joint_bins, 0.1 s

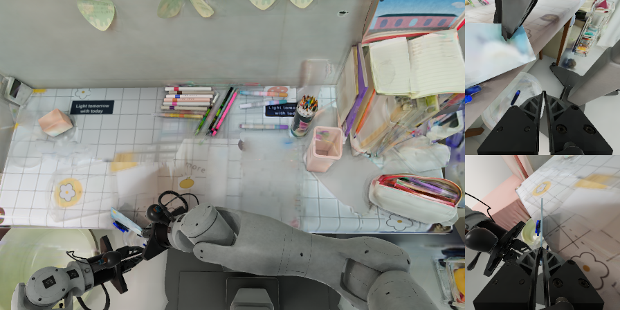R joints -64 -81 10 -93 64 38 -19, 212 275 32, 5 75 -66, 79 -43 -43, 3. L joints 134 -68 -117 -95 8 -15 -69, 166 287 -49, 35 -62 -70, -87 -50 0, 5. Camera 151 -2 853, 31 6 -95, 2 -100 -6

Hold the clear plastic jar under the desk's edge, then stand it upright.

129 127 127 129 128 129 130 0 127 130 127 132 127 126 127 0
